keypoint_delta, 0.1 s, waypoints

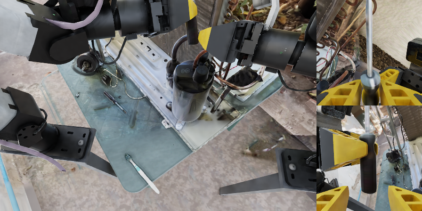R 79 259 270, -82 20 53, 53 58 62, 42. L 40 241 315, 93 19 30, 35 -71 -62, 18. Camera 722, -6 89 45, 100 7 0

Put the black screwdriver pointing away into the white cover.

R500499500499501499499502499 L500499500494516510506492488
